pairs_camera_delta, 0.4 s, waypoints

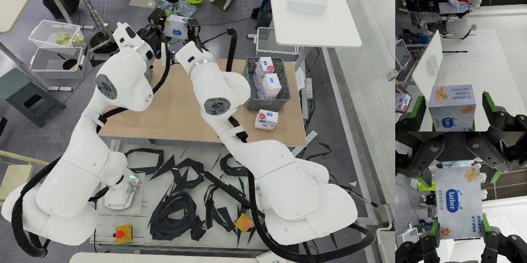R -33 -350 714, -26 -83 50, 10 -53 -84, 55. L -97 -368 716, 41 -75 52, 9 -53 -84, 81. Camera 1069, 0 -42 -91

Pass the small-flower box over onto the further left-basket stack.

R: position x=+0 y=+0 z=+0 grip=-40 | L: position x=-1 y=+1 z=+0 rotation rx=+0.1 ry=+0.1 rz=+0.0 grip=-4
